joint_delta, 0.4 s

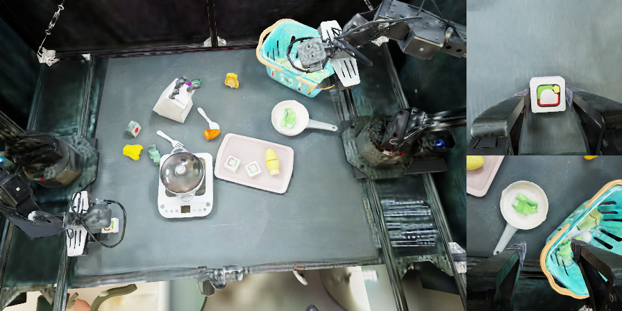R joints -30 -35 34 0 70 -44, 125 -251 225, 17 30 -94, 95 22 24, 51. L joints -70 -11 60 37 38 -101, -177 320 21, 1 -38 -92, -100 -4 1, 37. Camera -300 -20 808, 36 -2 -93, -7 -100 -1

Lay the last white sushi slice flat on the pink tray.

R500500500500500500501 L506495501498498502487
